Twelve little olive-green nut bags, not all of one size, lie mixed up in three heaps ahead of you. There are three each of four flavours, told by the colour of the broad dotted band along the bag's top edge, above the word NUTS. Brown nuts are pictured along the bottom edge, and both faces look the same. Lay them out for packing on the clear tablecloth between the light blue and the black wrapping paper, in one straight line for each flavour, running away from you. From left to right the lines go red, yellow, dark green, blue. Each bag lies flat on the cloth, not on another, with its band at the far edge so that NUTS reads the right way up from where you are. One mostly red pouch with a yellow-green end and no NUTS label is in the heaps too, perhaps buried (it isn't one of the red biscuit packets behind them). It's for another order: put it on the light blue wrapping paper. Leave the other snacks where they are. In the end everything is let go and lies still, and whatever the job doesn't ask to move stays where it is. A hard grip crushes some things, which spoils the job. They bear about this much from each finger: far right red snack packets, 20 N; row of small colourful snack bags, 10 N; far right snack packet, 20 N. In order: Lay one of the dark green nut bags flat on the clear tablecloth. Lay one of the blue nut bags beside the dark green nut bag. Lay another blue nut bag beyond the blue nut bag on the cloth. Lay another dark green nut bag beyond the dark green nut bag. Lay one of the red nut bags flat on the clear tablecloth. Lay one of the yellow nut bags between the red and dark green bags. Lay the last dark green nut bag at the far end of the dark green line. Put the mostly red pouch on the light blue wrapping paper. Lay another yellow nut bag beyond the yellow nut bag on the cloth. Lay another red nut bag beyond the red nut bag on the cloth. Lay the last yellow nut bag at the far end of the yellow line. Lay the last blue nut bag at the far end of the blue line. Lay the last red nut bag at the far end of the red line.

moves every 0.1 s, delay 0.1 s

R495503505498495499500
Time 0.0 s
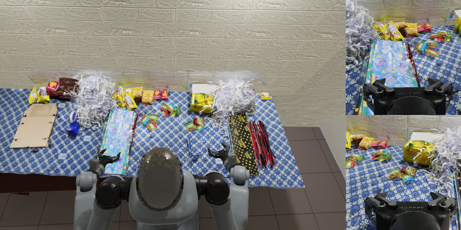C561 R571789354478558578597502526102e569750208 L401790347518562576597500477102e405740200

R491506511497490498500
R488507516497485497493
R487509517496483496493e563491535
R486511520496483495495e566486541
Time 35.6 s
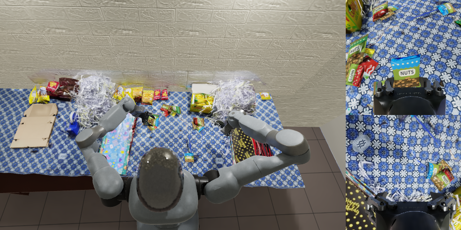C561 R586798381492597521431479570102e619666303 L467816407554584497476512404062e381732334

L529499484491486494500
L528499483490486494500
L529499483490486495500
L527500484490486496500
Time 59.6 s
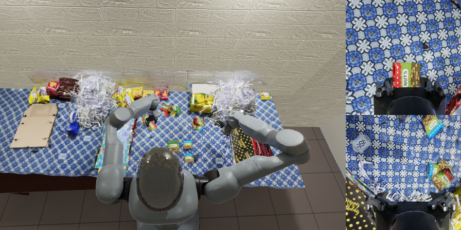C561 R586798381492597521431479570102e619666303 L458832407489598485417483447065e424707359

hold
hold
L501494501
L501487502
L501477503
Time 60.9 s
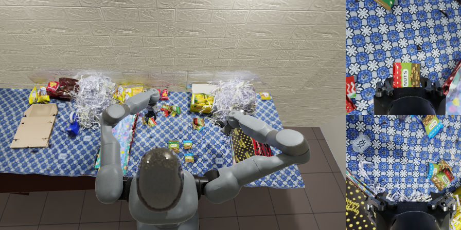C561 R586798381492597521431479570102e619666303 L458817408489598485417483447065e417699358

hold
L498498487500495498500
L496496475500491495500
L495496466500490494500
L498498462500489494500
L501500468500492495500
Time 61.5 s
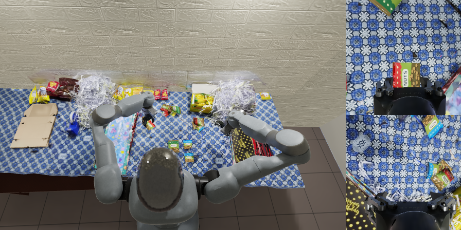C561 R586798381492597521431479570102e619666303 L456816399497599485424488436065e406695355

L499500469499492495500
L499501465499490494500
L497501469499491496500e467504482
L498501468499492496500e470507482
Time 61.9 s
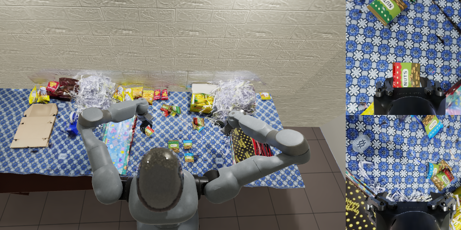C561 R586798381492597521431479570102e619666303 L454817387506599485434493425065e392694349

L500501465499490496500
L497502468498491497500
L499501467497491498500
L496502465498488498500
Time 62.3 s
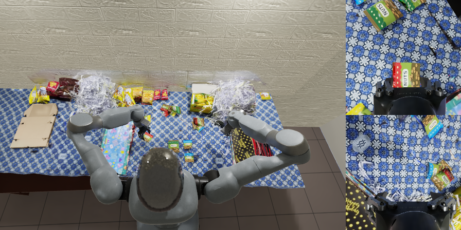C561 R586798381492597521431479570102e619666303 L452817375513598484445494417065e381696342

L496502468498490498500e476508479
L497502466497491500500e479510480
L498501465497489501500
L499501470498491500500
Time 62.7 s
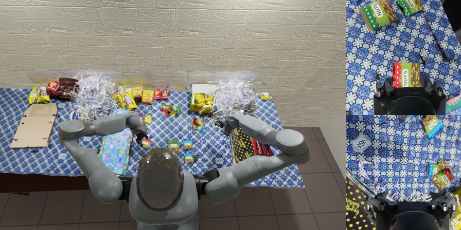C561 R586798381492597521431479570102e619666303 L450818363516597484459491409065e372698334

L498501469498491501500
L496502465497489503500
L497502469497491503500
L498505472497490504500
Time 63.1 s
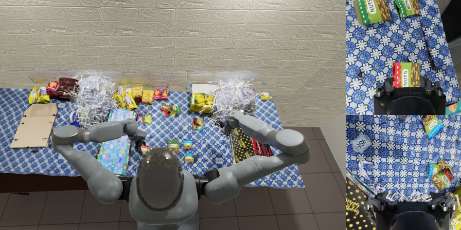C561 R586798381492597521431479570102e619666303 L448819351515597483474487404065e366700328

L497508473498488505500
L499506479498493503500
L500509486498493504500e517472521
L499513491499490506500e529460533
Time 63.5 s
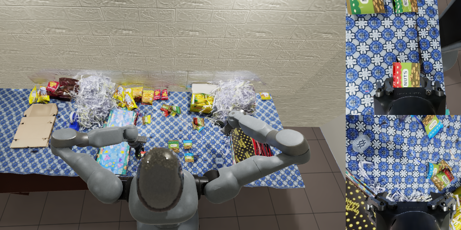C561 R586798381492597521431479570102e619666303 L448822341513597481489483402065e365701326

L491511494500493506500
L494510494499497503500
L498510496499498502500e511495511
L498511497e514492513
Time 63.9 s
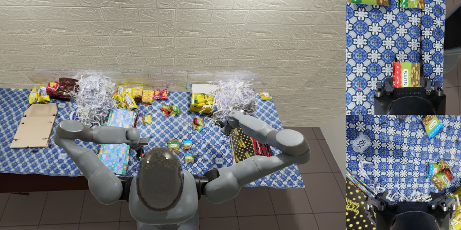C561 R586798381492597521431479570102e619666303 L447826339509598481498481402065e372693334

L497508501
L497506501
L499506500e512491509
L499507499e516488512
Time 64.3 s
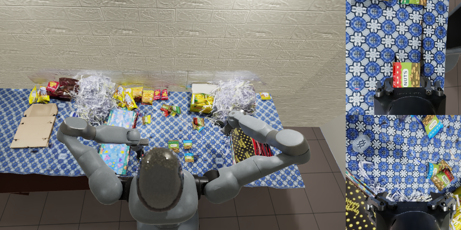C561 R586798381492597521431479570102e619666303 L447829338508598481499481402065e376691337

L497506502
L498505502
L499503501500499500514e514490509
L500502500500499500514e518485511
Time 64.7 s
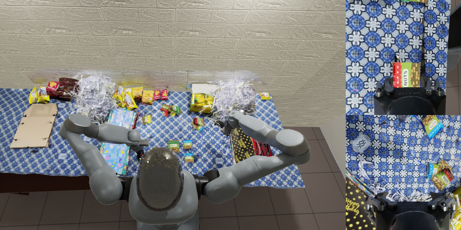C561 R586798381492597521431479570102e619666303 L447831338508598481499481402066e381689341

L497501502501500501511
L497501501
hold
hold
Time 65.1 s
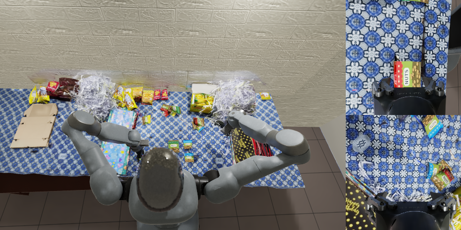C561 R586798381492597521431479570102e619666303 L446832339508598481500481402079e385685343

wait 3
L500495501
L499491502
L499485502e510477501
L497481502e513471501
L498473513
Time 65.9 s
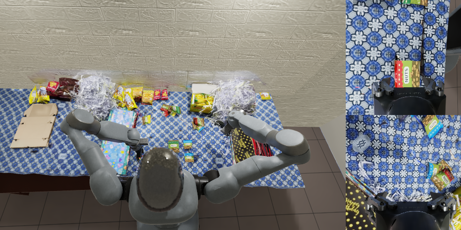C561 R586798381492597521431479570102e619666303 L446827340508598481500481402079e386680342

L499468519
L500476530501499501500
L500487536502498501500e518482504
L500492537503497501500e521485507
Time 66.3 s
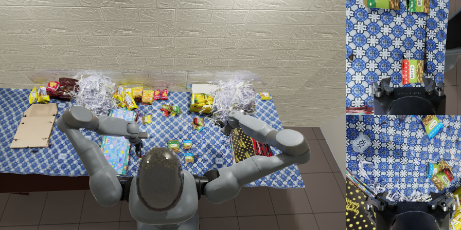C561 R586798381492597521431479570102e619666303 L446817348508598481501481402079e389670341

L497495539503497502511
L497499538502497501511
L499500539503496501508
L501500539503496501500e516501509
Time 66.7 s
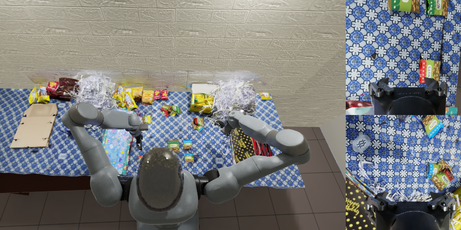C561 R586798381492597521431479570102e619666303 L445816363507599485505485401088e395667344

L501500539503497501500e519501510
L499501539503497501500
L498501538502496501500
L499500539502496501500
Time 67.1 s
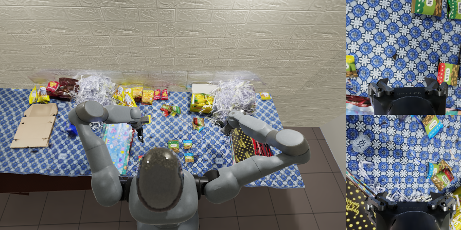C561 R586798381492597521431479570102e619666303 L446816378506599489510488401089e401669347

L501499540503497501500
L501500539503497501500
L501500539503497500500
L501500539503496500500
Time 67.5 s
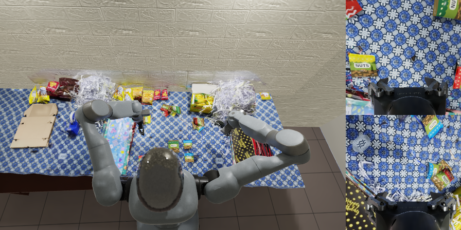C561 R586798381492597521431479570102e619666303 L446816393505600492514492401089e406672350

L501500540503496501500
L502500538503496501500
L501499530503497501500
L500499525503496500500
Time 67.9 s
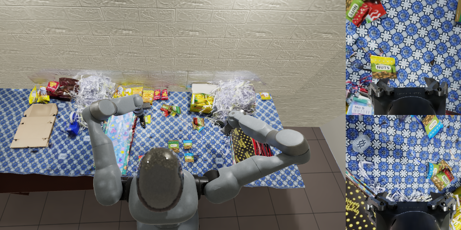C561 R586798381492597521431479570102e619666303 L446816407504600497519496402089e411677353

L501500522503496500500
L501500518502497501500
L502500515502497501500
L503500513502497500500
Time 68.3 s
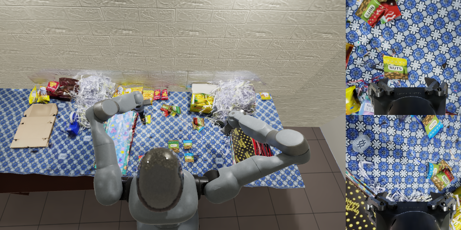C561 R586798381492597521431479570102e619666303 L446816415503600500523500403089e413679354

L501501511502497500500
L502500509
L502500505
L503500504501499500500
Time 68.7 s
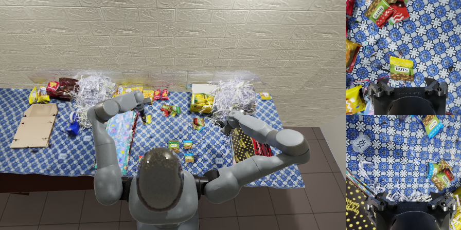C561 R586798381492597521431479570102e619666303 L446816419503600503526502404089e414680355

L502501504
L503501504501498500500
L503501505
L503500505
